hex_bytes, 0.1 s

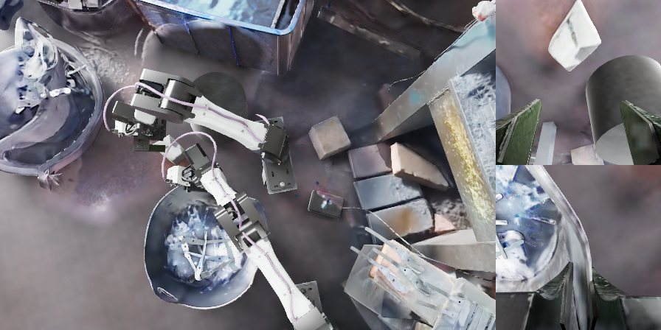R -149 1420 198, -36 93 -6, 3 8 100, 14. L -291 1347 363, -18 98 2, 1 -2 100, 87. Camera 1571, 0 98 19, 100 0 0

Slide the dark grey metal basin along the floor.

78471A7DA8D2758847FFF800800800800800800000
